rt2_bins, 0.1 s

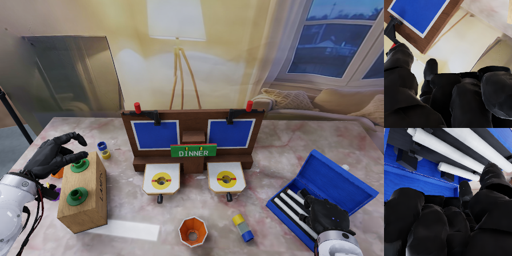R 374 -344 96, 50 40 -77, -69 72 -8, 16, tips -11 -136 177, -10 -165 179, -18 -134 104, -4 -136 98, 14 -135 95. L 452 306 272, 41 -91 2, 91 41 0, 24, tips 11 137 194, 11 171 182, 1 131 108, 14 131 99, 30 132 94. Camera 84 -9 723, 71 2 -70, 3 -100 0

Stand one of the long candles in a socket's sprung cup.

0 126 127 129 136 126 120 215 128 128 128 128 128 128 128 128 128 128 128 128 128 128 128 128 128 128 128 128 128 187 128 128 128 128 128 128 128 128 128 128 128 128 128 128 128
